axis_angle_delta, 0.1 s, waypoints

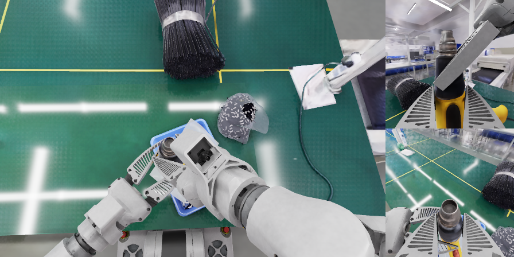R 533 -8 366, 47 46 -75, 70 -71 0, 59. L 529 -16 322, 71 -70 -9, -71 -71 0, 70. Camera 423 -32 834, 32 -6 -95, -4 -100 5

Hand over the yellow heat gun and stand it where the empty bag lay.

right position: 0.0 0.0 0.0; rotation: -0.51 -0.41 -0.76 0.5; gripper: 9.0
left rotation: 0.10 0.81 0.57 0.1; gripper: 5.9
